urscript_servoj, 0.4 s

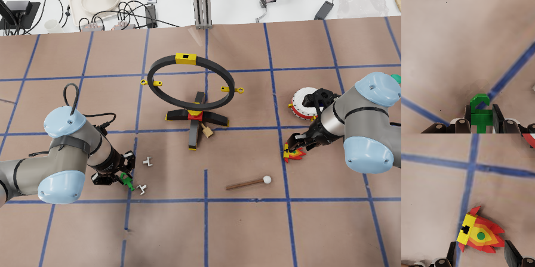R joints 76 -81 125 -130 -77 -25, 460 -289 54, -2 24 -97, 17 -95 -24, 58. L joints -85 -96 -132 -51 84 -30, 379 248 36, -14 -10 -98, 59 -81 0, 28. Camera 188 -38 806, 40 6 -92, 0 -100 -7
servoj([1.3252, -1.4113, 2.1812, -2.2647, -1.3406, -0.4312]) # right
rq_move(86) # right
servoj([-1.4779, -1.6787, -2.2952, -0.8971, 1.4714, -0.5273]) # left
rq_move(174) # left

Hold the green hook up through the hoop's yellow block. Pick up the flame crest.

servoj([1.2421, -1.4216, 2.1958, -2.2233, -1.2252, 0.0806]) # right
rq_move(255) # left
